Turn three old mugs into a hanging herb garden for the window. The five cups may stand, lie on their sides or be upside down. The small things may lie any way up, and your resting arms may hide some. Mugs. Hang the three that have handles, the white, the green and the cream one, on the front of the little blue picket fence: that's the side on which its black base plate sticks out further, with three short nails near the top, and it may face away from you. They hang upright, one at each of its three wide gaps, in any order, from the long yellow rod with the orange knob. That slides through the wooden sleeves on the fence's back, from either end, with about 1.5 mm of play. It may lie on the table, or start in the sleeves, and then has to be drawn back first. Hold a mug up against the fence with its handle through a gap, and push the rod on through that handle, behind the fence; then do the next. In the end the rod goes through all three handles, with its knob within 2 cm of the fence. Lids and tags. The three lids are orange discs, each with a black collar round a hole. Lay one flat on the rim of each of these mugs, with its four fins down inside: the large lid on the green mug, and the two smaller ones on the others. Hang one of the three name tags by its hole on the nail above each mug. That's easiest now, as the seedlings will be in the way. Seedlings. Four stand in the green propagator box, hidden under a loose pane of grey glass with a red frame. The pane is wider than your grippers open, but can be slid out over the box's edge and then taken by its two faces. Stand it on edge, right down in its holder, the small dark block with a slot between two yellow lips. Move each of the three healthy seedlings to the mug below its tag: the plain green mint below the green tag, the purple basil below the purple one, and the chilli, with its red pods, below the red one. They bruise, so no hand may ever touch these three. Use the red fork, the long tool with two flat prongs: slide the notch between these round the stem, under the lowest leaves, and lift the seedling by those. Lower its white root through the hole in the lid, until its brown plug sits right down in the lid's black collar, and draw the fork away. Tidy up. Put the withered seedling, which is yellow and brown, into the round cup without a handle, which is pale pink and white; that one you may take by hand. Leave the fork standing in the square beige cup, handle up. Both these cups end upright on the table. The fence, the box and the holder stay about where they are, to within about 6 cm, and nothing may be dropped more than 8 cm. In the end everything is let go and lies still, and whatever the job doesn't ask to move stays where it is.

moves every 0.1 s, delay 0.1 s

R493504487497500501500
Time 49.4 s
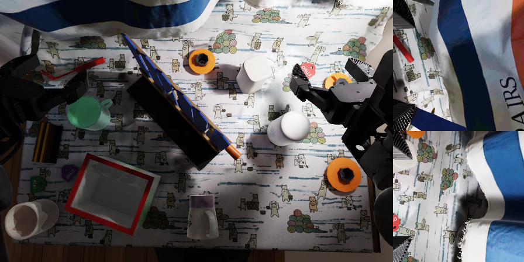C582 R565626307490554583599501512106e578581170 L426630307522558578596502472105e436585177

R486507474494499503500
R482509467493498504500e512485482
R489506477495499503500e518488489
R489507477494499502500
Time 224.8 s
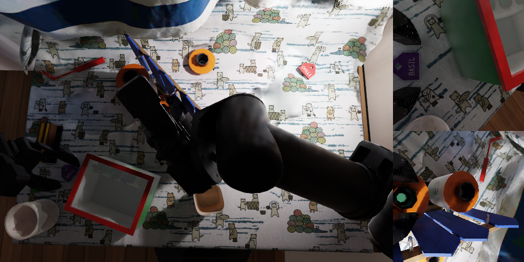C582 R478640283469580552581493558045e574589231 L410673242534589471436500423065e387560207

L503507498
L502505498
L501503499
hold
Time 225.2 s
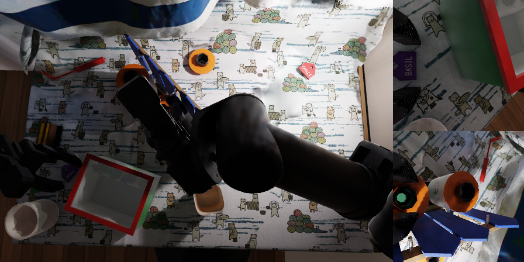C582 R478640283469580552581493558045e574589231 L410674242534590472437500423065e387561207

L502500499500500499460
L502500499500500499460
L501501498499500500460
L501501498499499500460
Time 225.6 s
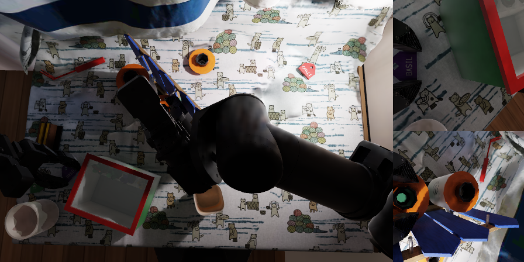C582 R478640283469580552581493558045e574589231 L410674242535589472437500423044e387561207

L501501499500499500460
L501501499500500500460
hold
hold
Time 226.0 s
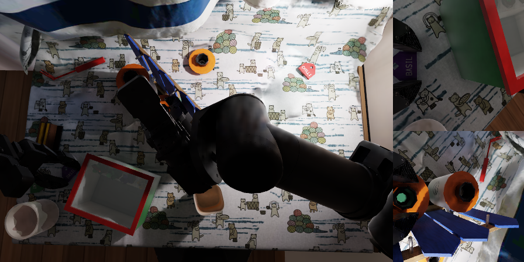C582 R478640283469580552581493558045e574589231 L410674242535589472437500422045e387560206

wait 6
R501496498 L501496499
R502492495 L502492500
R503485494 L502484503501501500490
R504482492 L502480504502502500490
R500477485495501504500 L509478517510509499490
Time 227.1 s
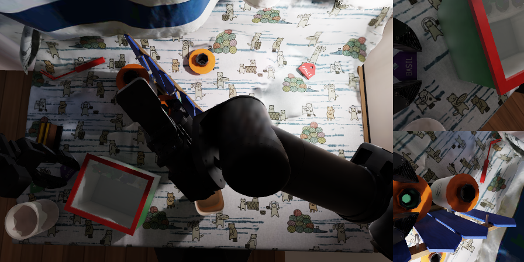C582 R479636281470580552581493558045e575589230 L411670243534590472436501423045e385558205

R496473477489501508500 L517478530518515498490
R491461486488501517500 L522475536521518498490
R487452494489502523500 L522475534521519499490
R493448511492503524500 L523475533521519499490
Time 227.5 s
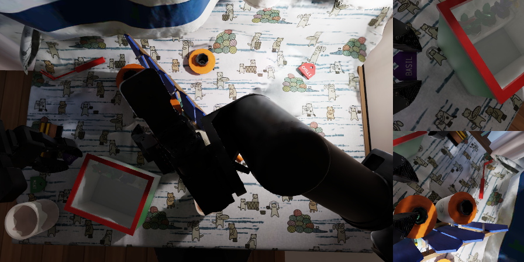C582 R475624272455581539580516558045e577589227 L417661255531594488422519441045e382551204

R495447519495502526500 L524475531520519499490
R501456537498507525511 L525476528520519499490
R503466544499510524511 L525476527520519500490
R503478543502512524508 L526475524519519500490
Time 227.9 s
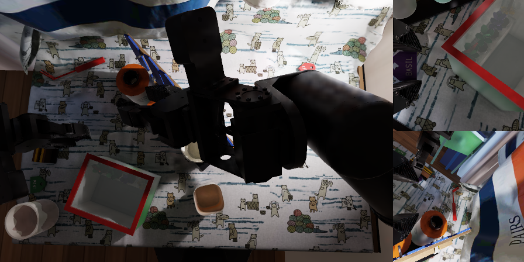C582 R472602284428558538569553550053e586588222 L428651269531594511408533477045e381548202

R503486539503514524500 L527474523519520500490
R510488531504512522500 L526475523520520501490
R517484530507510521500 L526476524520519501490
R519505534510507511500 L527476523520518501490
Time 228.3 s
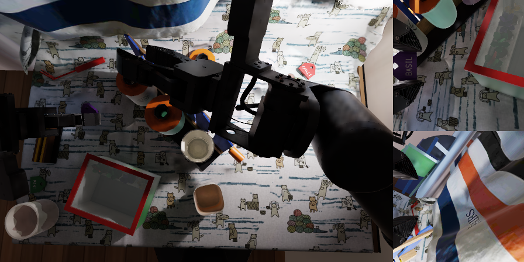C582 R475594299420527554554570546055e589588212 L438641280535589528407533514045e380546201

R518528538510505501500 L527475523520519501490
R518541534510502494500 L527475522520519501490
R517543530512500490500e496501508 L526476522520518501490
R523543527514501489500e498501503 L528483520520518501490
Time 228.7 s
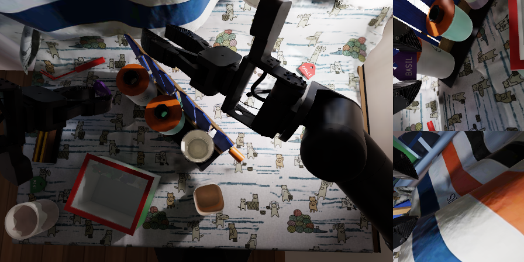C582 R481605311423521560558561554055e590588210 L447632289542580542413523544044e380545201

R529540526514504489500 L529488521520518501490
R528545519512503487500 L528496518517515500490
R524549512511500486500 L525502517516512500490
R520553508509498485500 L517505512511508500490
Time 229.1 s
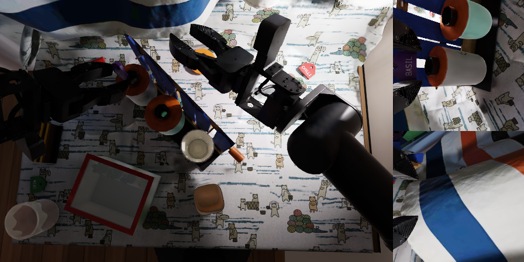C582 R493625320428521566569535563055e589588212 L459627299553566553428503569045e380547204

R518555505507497484500 L513504508507505499490
R518553504506497484500 L505502505503502499490
R518552504505498485500e488503507 L501502501
R517545503504498487500e487504506
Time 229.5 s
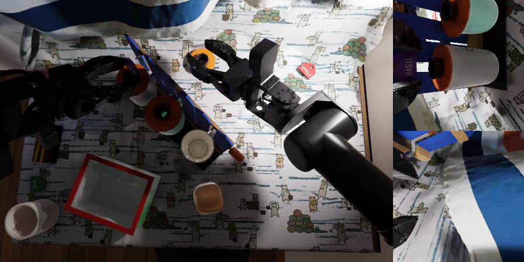C582 R500645321431530566572515568055e588588215 L462628301556562554431499572045e382551204

R516537504504499490500
R514525505503500493500
R508519503502500495500
R502508502
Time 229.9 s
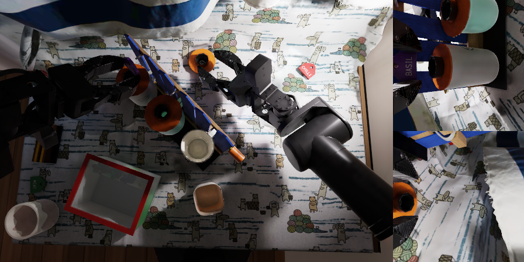C582 R507659322434536566571501570055e584589217 L462628301556562554431499572045e382551204

R500502502
R499498502
R499498502
R499498502
R499498502
R499498502
R499498502
R499498501
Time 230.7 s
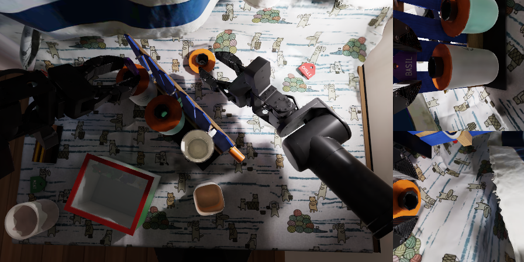C582 R507660322435536567572500570055e584589218 L462628301556562554431500572045e382551204

hold
hold
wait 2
L503500503
L505501506
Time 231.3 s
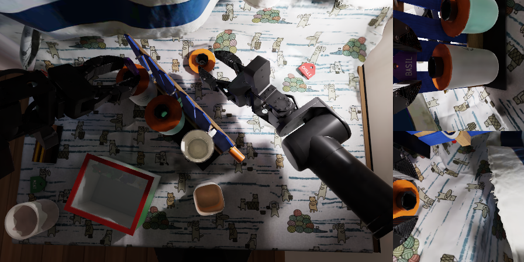C582 R506660322435536567572500570055e584589218 L463628301556563554431500572045e382552205

L504500505
L503500505
L504501505
L504501505
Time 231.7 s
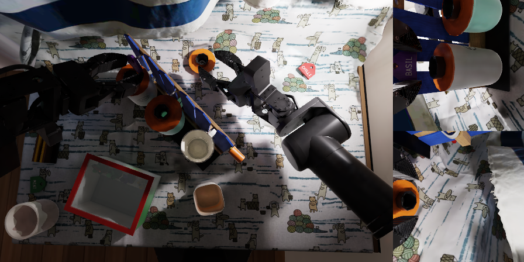C582 R506660322435536567572500570055e584589218 L465629303556562554431500572045e383554206

L504501504
L504501505
L504501505
L501500503
